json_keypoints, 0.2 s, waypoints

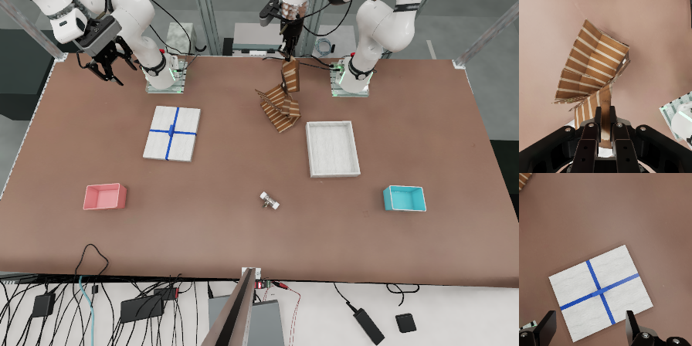R 329 -431 418, 12 24 -96, 89 -46 0, 70. L 183 129 370, -1 5 -100, -85 52 3, 12. Camera 872 33 1034, -31 -1 -95, -2 100 0
{"right": {"points": [314.1, -459.4, 533.3, 288.5, -409.7, 417.9, 368.6, -451.4, 417.5]}, "left": {"points": [184.3, 123.9, 489.5, 169.5, 137.5, 370.2, 196.6, 121.1, 369.2]}}

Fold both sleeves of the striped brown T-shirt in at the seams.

{"right": {"points": [314.9, -455.6, 542.4, 289.8, -407.4, 426.3, 369.8, -449.6, 426.7]}, "left": {"points": [193.7, 127.2, 529.7, 189.0, 144.0, 410.6, 206.8, 134.9, 410.3]}}
